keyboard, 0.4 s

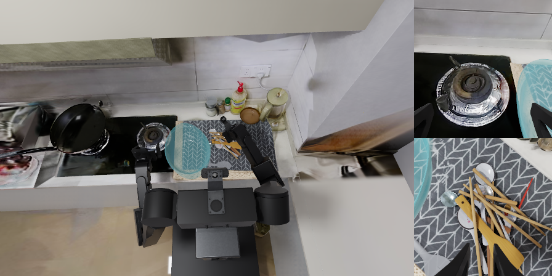R 97 1134 647, -27 88 39, 78 -3 63, 23. L -337 1100 564, -3 36 93, 100 -4 5, 100. Camera 1298, -1 88 48, 100 2 0

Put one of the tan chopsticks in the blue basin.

R> a14 f7 w2 k5 q4 l2 L> x1
